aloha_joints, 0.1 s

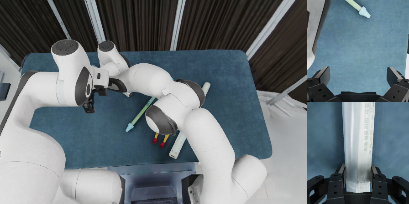R joints 38 56 3 -72 0 134 122, 593 253 26, 6 10 -99, -79 61 1, 34. L joints 0 -41 0 -153 1 112 45, 329 256 303, 0 1 -100, -100 -1 0, 85. Camera -30 31 1057, 42 -2 -91, -1 -100 2
[0.009, -0.712, 0.000, -2.676, 0.012, 1.961, 0.779, 1.00, 0.665, 0.985, 0.045, -1.250, -0.002, 2.345, 2.130, 0.39]

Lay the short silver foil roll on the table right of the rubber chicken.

[0.009, -0.712, 0.000, -2.676, 0.012, 1.961, 0.779, 1.00, 0.671, 1.020, 0.040, -1.207, -0.007, 2.362, 2.134, 0.01]
